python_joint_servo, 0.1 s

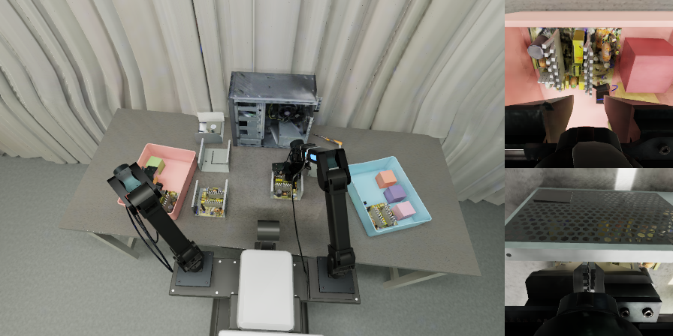R joints 14 141 92 -38 -16 -75, 421 -96 33, -2 29 -96, -100 0 2, 3. L joints 45 117 63 -25 17 53, 300 485 101, 33 -6 -94, 17 99 0, 37. Camera -188 37 1146, 51 2 -86, 4 -100 0
right.servo_j([0.242, 2.460, 1.611, -0.666, -0.279, -1.318])
right.gripper.move(0.003)
left.servo_j([0.788, 2.038, 1.105, -0.445, 0.294, 0.925])
left.gripper.move(0.037)

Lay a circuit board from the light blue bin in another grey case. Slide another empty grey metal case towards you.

right.servo_j([0.241, 2.468, 1.610, -0.647, -0.253, -1.321])
right.gripper.move(0.000)
left.gripper.move(0.038)
